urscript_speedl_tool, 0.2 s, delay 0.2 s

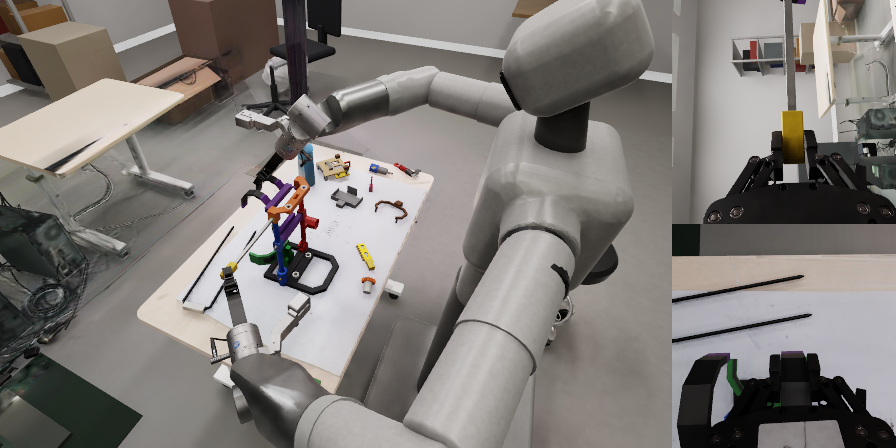R -195 574 775, -56 79 23, 40 1 92, 20. L -216 589 465, -38 -1 93, -2 100 0, 16. Camera 844, 0 69 72, 100 0 0

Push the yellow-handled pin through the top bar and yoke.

speedl(in_tool([-0.032, 0.003, -0.022, 0.00, 0.00, 0.00]), a=5) # right
rq_move(255) # right
speedl(in_tool([0.000, 0.000, 0.000, 0.00, 0.00, 0.00]), a=5) # left
rq_move(255) # left
